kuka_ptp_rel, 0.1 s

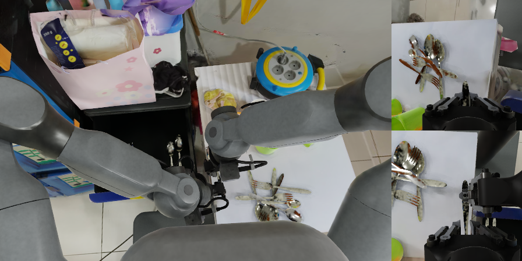R joints 66 70 -118 121 4 16 -39, 306 -100 62, -5 -1 -100, -13 99 0, 21. L joints 139 76 -83 -127 -3 30 26, 255 -107 63, 12 -46 -88, -13 87 -47, 13. Camera 102 -17 976, 36 -2 -93, -6 -100 0

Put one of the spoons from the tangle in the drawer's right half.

R: GRIP(24.3)
L: GRIP(0.0)
